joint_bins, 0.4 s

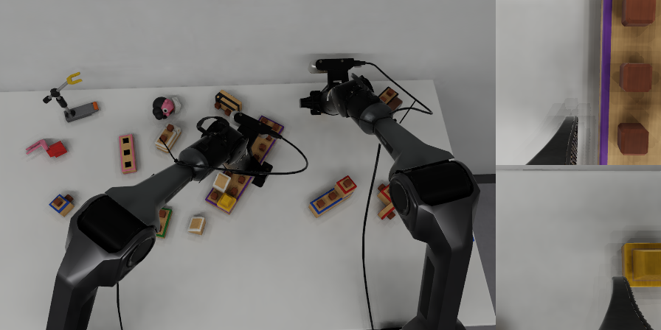R joints 10 126 -94 -11 32 18, 536 -217 52, 50 1 -86, 1 -100 0, 41. L joints -37 130 -99 3 48 -7, 396 -13 20, 22 -14 -96, -56 -83 -1, 90. Camera 5 1 853, 43 -3 -90, -6 -100 1

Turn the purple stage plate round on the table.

128 128 128 128 128 128 102 130 128 130 126 126 133 132
